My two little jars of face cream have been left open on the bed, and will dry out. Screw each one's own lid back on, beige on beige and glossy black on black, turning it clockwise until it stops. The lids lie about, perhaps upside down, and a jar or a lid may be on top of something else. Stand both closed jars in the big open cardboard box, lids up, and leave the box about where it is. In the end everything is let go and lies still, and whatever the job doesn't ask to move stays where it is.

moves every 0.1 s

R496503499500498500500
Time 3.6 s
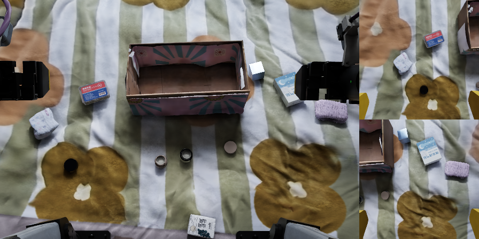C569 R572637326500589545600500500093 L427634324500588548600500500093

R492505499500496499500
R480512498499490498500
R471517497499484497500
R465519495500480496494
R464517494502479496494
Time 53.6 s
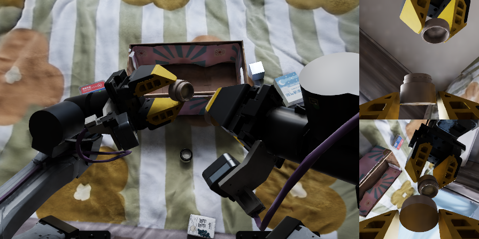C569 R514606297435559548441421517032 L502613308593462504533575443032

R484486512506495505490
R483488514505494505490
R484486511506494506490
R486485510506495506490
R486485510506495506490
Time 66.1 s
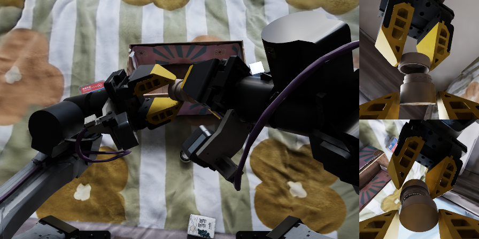C569 R506608306432560542438422510032 L502613309593462504533575443032

R494516508496501495490
R494516508496501495490
R494517508496501495490
R493518510495501495490
R492520511495501495490
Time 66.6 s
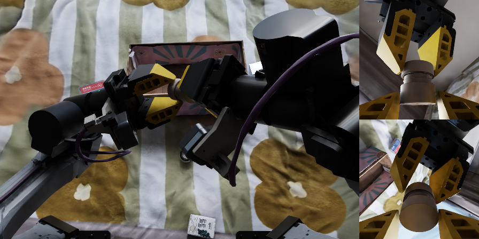C569 R505610307433562540437424512032 L502613309593462504533575443032

R491519512495501495490
R493518512496501495490
R500500500500500500490
R500500500
hold
R498502500
R496504502
R494505503
R493507505
R492509506
R492509506
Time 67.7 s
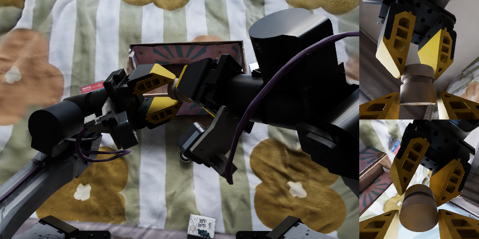C569 R504610308433562540437423512032 L502613309593462505533575443032

R492509507
R492509506488509506490
R492509506478519513490
R492509506469527519490
R492509506465531522490
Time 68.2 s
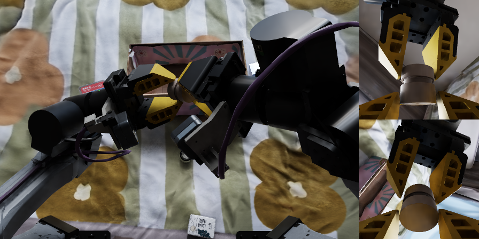C569 R504610308432561541449421534032 L502613309593463505533575443032

R492509506462533524490
R492509506461534524490
R492508506461535525490
R493507506461535525490
R494505505462535525490
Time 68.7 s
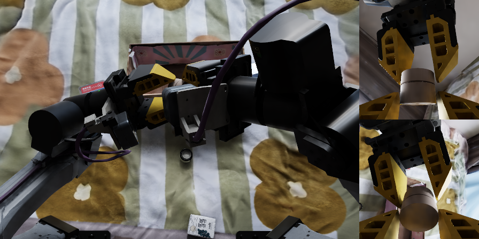C569 R503611308431560541493438578032 L502613309593463505533575443032

R494505505462536525490
R494505505462536525490
R494505505462536525490
R494505506462536525490
R495505506462536525490
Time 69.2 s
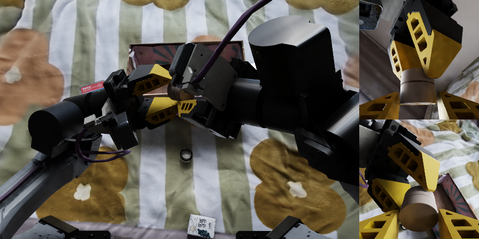C569 R503611307431559542540483590032 L502613309593462504533575443032

R495505506462537525490
R494505506463537525490
R494505506463537525490
R494504506462537526490
R494504507462537526490
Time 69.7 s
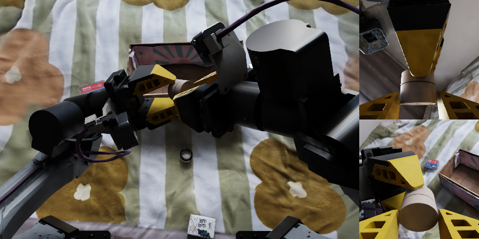C569 R503612307433560544570531564032 L502613309593463504532574441032

R494504507462537526490
R500500500500500500490 L499497501503498499490
R500500500500500500490 L498495501508496498490
L498494501510495497490
L498494501506496498490
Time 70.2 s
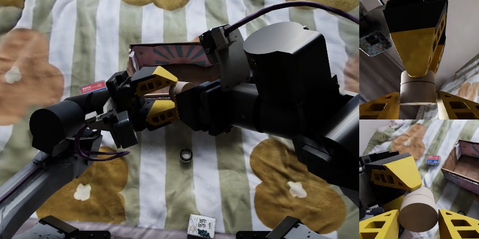C569 R504612307434561544573539555032 L503614308593465503530573438032

L498494501506496498490
L498495501506496498507
L498495501506496498500
L498494501506496498500
L498495501506496498500
L498495501505496498500
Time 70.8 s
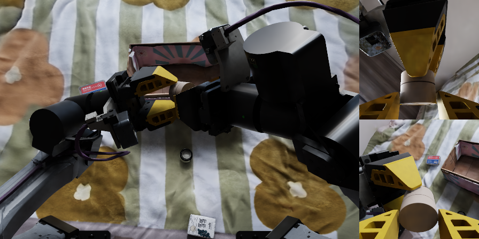C569 R504612307434561544573539555032 L503614308593465503530573438032

L498495501505497498526
L498495501505497498526
L498495502504497498515
L499496503502497498500
L499497504501497499500
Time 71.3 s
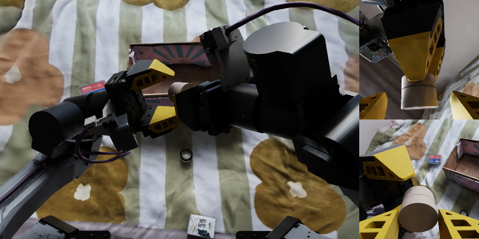C569 R503612307434561544573541554032 L502613308593463502531576442057

L499498505
L499498505
L499498505
L499498505498498499500
L499498505498498499500
L499498505498498499500
R502498499502500500490 L499498505499498499500
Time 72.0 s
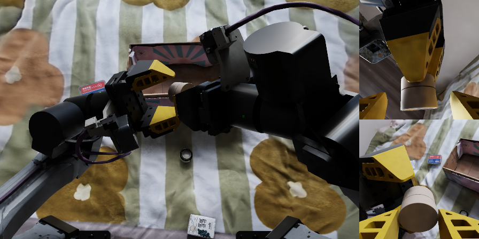C569 R503612307434561544573541554032 L502613307593463502531576443057

R503495497 L499498505499498499500
R508489492504500502490 L498498505498498499500
R513482487507500504490 L498498506498498499500
R523479484508500506490 L495501506498497499500
R531479483509500506490 L491502506497497500500
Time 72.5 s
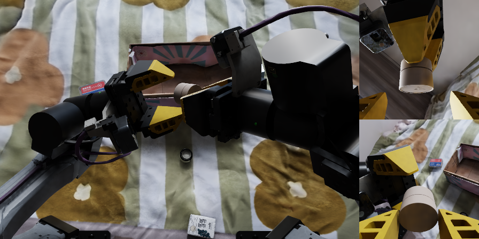C569 R507608304431555547572541556032 L502613307593463501532577444057

R534495494507499502490 L489509507493496501500
R532511503504497498490 L487516507489496501500
R521528515502493491490 L490523508483496502500
R510536520501490486490 L494526511478496502500
R501531514500488487490 L497522512479496502500
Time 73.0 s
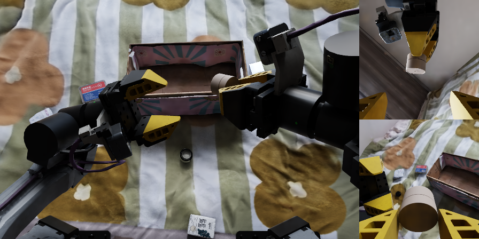C569 R519610309435553554575533558032 L500617305593464505532574440057

R497533517500488485490 L500524516476495502500
R497536522500489483490 L502527517474494503500
R498536521500491483490 L502528517474494503500
R500535524501491482490 L504530516473494504500
R503535527502491481490 L504532517472494505500
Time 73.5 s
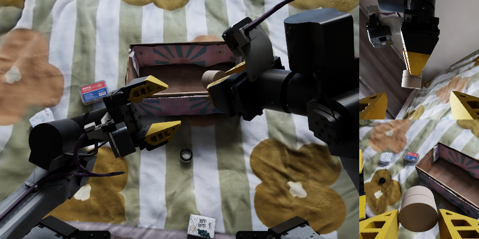C569 R517622318440566545571517569032 L500624307594469516532559426057

R503532526502492482490 L504531516473494505500
R504533529502492481490 L503533516473493506500
R504532530503491481490 L504536516472492507500
R504526527503492483490 L503534514475493507500
R504526530503491483490 L503537514474493508500
